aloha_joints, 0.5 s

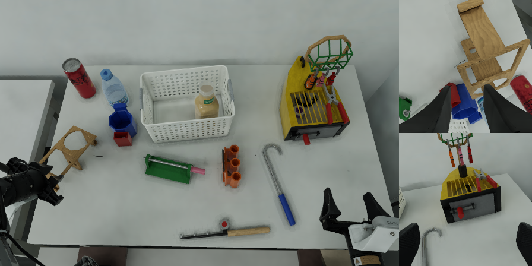R joints 0 0 0 -3 16 13, 181 -297 174, 98 -2 -20, -5 -98 -17, 88. L joints 43 69 -41 -32 51 -80, 235 399 143, 50 -7 -86, 59 76 28, 29. Camera 3 14 854, 44 3 -90, 2 -100 -3
[0.752, 1.213, -0.707, -0.563, 0.884, -1.390, 0.32, -0.002, 0.000, 0.004, -0.049, 0.273, 0.221, 1.00]

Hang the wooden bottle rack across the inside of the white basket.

[0.807, 1.319, -0.771, -0.669, 0.999, -1.518, 0.31, -0.002, 0.000, 0.004, -0.049, 0.273, 0.221, 1.00]
